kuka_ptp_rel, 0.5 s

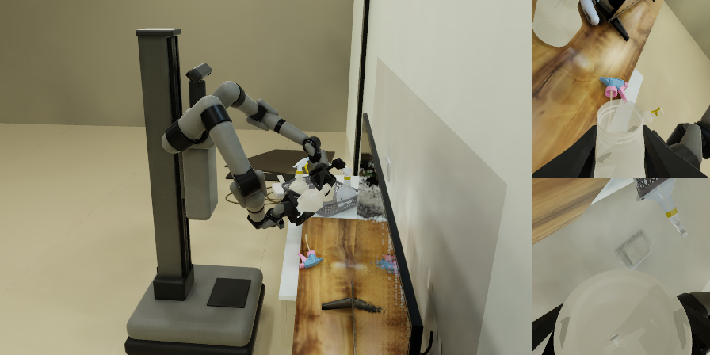R joints -38 17 -107 -80 -103 56 -16, 424 116 119, 75 65 -12, -52 68 52, 82. L joints -39 56 -51 -92 67 26 -55, 487 105 191, 5 -93 -38, -71 -30 64, 34. Torso joints 338. Base. Camera 455 -1679 892, -10 93 -34, 99 11 0

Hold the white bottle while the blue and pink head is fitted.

R: PTP_REL {A1 -0.19, A2 0.29, A3 -0.09, A4 -0.32, A5 -0.07, A6 -0.21, A7 0.30}
R: GRIP(90.0)
L: PTP_REL {A1 -0.16, A2 -0.04, A3 -0.44, A4 -0.18, A5 0.30, A6 0.16, A7 0.26}
L: GRIP(0.0)
